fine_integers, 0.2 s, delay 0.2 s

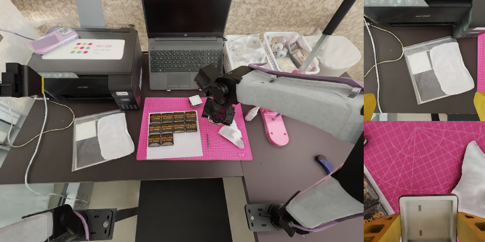R 329 -149 81, 22 -14 -97, -40 -91 4, 48. L 285 358 313, 47 2 -88, 2 -100 -1, 94. Camera 56 0 562, 48 -3 -88, -3 -100 2
32948,-14887,8076,29637,-6191,3738,4827,28525,35759,31258,-30329,-213,-7550,9420

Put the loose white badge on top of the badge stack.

39620,-10873,9025,31110,-99,4046,4554,28522,35752,31260,-30333,-210,-7551,9440
